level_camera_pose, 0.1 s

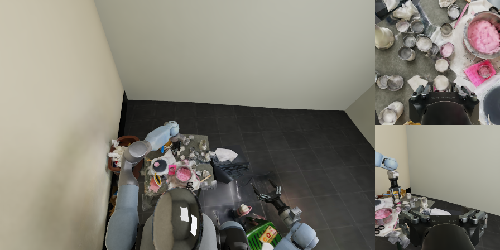R 451 951 351, -34 25 91, 93 -4 36, 103. L -39 1194 667, 12 99 -7, -50 0 -86, 38. Camera 1253, 3 78 62, 100 -3 0
R613738338466525591593496536103 L490798417512599493450500414038

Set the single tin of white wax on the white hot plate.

L480796404512599492448499414030
